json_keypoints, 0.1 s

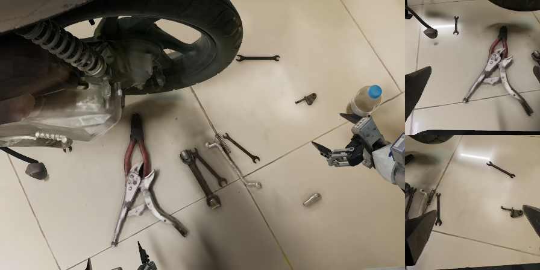R 330 -326 212, 76 23 -61, 28 -96 -2, 93. L 309 200 245, 82 -14 -56, -16 -99 2, 101. Camera 171 70 1337, 24 -12 -96, -47 -88 0
{"right": {"points": [238.8, -353.7, 285.4, 313.8, -272.1, 212.8, 345.3, -380.2, 211.1]}, "left": {"points": [210.3, 217.0, 311.4, 299.0, 140.0, 245.9, 318.4, 259.9, 243.7]}}

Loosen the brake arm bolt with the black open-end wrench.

{"right": {"points": [265.6, -355.2, 272.2, 342.3, -279.7, 198.8, 369.6, -377.0, 197.0]}}
